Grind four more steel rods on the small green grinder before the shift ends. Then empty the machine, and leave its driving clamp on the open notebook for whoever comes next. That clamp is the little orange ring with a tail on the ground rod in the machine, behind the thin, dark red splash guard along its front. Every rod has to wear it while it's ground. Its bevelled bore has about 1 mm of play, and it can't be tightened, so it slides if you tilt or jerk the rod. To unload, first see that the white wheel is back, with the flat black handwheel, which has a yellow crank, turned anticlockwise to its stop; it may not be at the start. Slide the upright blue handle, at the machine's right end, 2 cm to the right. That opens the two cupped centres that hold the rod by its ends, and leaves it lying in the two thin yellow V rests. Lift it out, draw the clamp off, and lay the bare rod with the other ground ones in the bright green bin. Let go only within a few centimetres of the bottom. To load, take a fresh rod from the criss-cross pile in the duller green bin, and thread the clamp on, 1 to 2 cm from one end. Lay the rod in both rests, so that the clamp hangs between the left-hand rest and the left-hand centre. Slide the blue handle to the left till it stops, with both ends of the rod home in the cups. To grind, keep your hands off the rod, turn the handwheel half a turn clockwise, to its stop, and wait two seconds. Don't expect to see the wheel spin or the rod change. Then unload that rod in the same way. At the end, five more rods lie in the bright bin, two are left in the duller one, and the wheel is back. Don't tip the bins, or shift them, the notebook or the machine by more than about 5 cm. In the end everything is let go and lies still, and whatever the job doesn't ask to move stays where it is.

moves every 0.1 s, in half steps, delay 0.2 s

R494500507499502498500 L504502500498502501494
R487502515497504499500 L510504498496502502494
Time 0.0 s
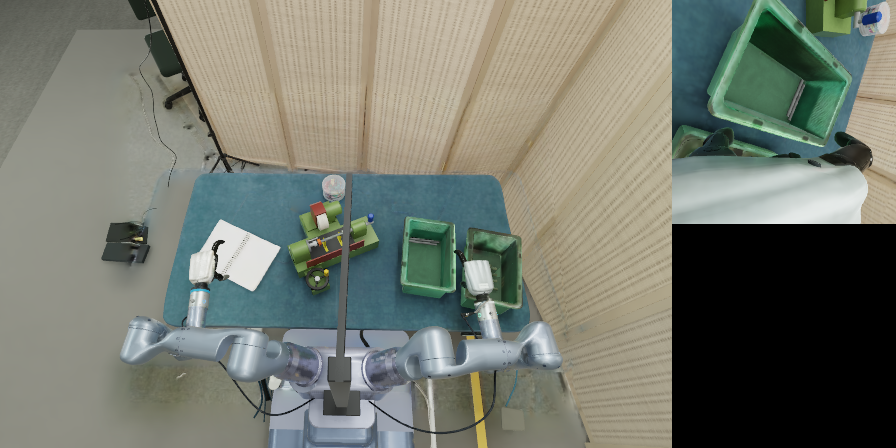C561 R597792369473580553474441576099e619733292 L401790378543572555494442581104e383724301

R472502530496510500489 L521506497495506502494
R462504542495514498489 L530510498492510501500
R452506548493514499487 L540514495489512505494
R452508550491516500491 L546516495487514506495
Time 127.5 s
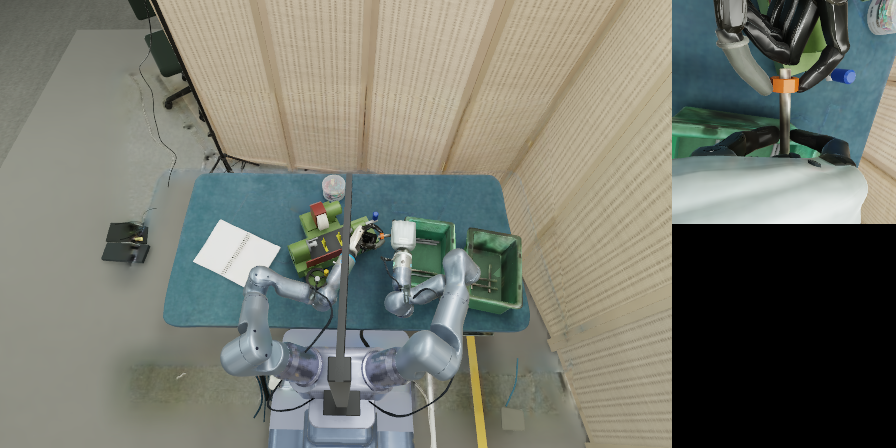C561 R549794401496594534488466593009e584737345 L536793400599499513487500599023e440759347

R543504498494504501496
R549510491488506499496
R552522483480510500496
R556526479476512500496
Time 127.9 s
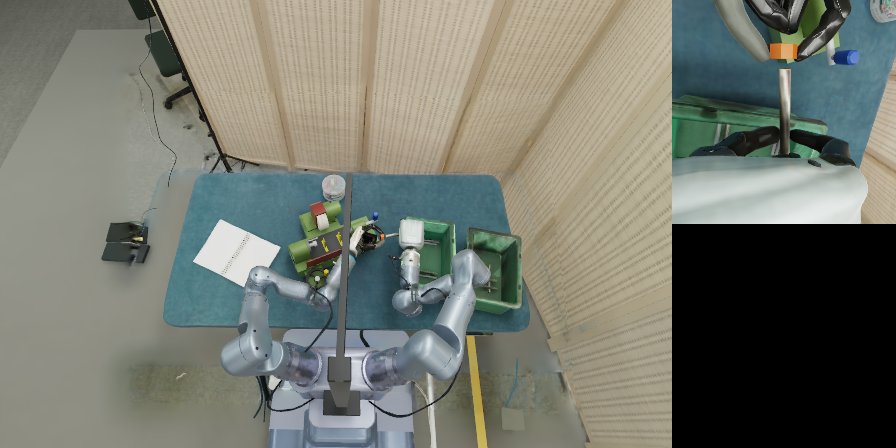C561 R556795401497595532489468594009e589734342 L536794399599500513487500599023e440759347

R555526477476512500496
R557528476476510500496
R557528476476510500496
R557528476475512498496
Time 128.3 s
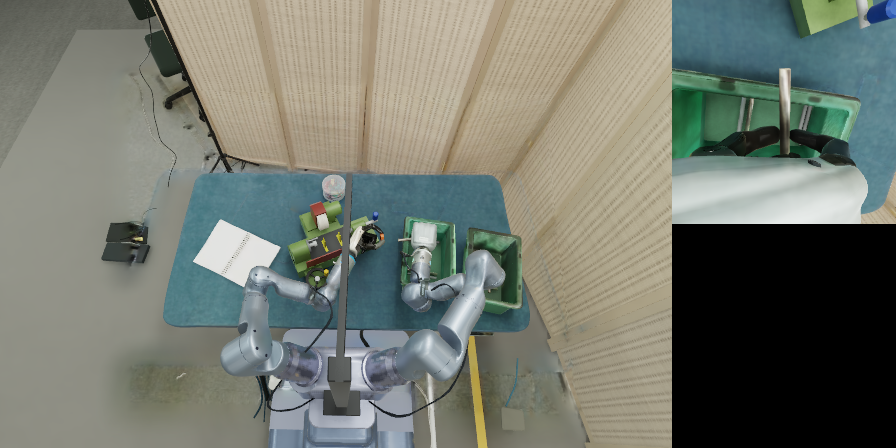C561 R568799398499599517497483599009e595726338 L536794400599500513487500599023e440759347

R550532479476512500496
R545536482477512502496
R525550488478510501496
R508560494479508503496
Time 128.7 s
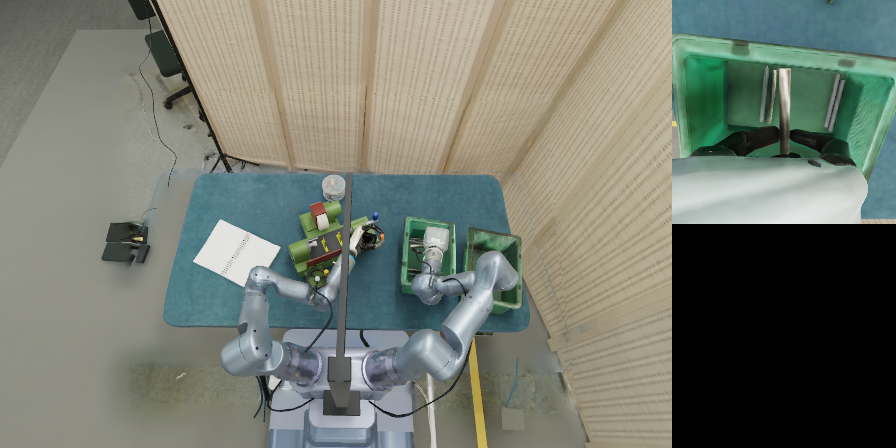C561 R579805394500600499505501600009e598720335 L536794400599500513487500599023e440759347

R495568494479506503496
R496568495479508503496
R494570496482508504496
R496570495484506503496
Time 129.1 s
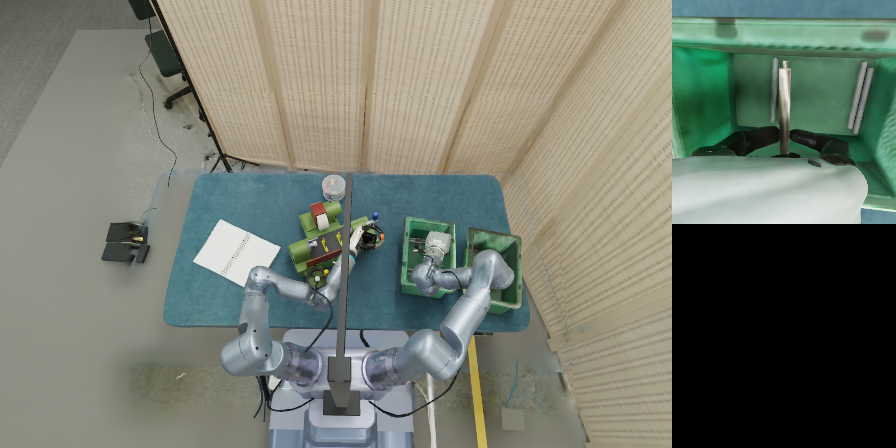C561 R582817393499599485512515598009e596722337 L536794400599500513487500599023e440759347

R495572494490502502496
R496566495
R497544493
R498536495
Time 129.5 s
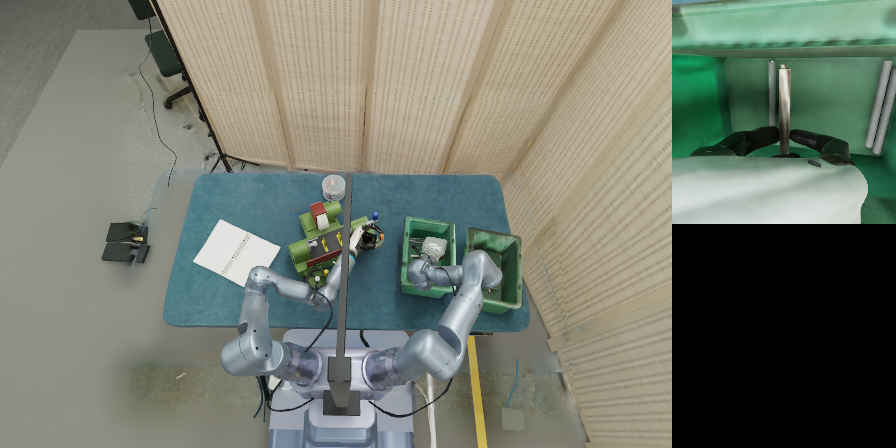C561 R582831393497597478515523596009e593730340 L536794400599500513487500599023e440759347

R497538499
R499540494
R498530496
R498524496
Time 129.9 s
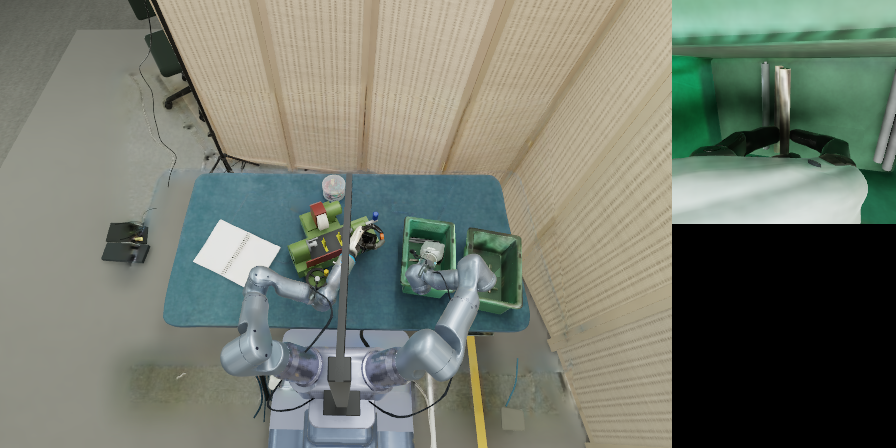C561 R582838393497597477515523596009e592737340 L536794400599500513487500599023e440759347

R498522496
R498520496
R498518496
R498518496
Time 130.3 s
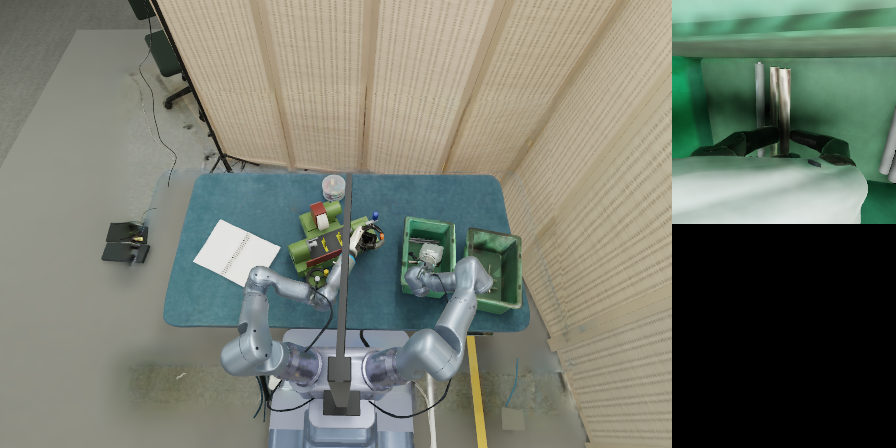C561 R582843393497597477515523596009e591741340 L536794400599500513487500599023e440759347

R498518496
R498512496
R498508495
R498504496
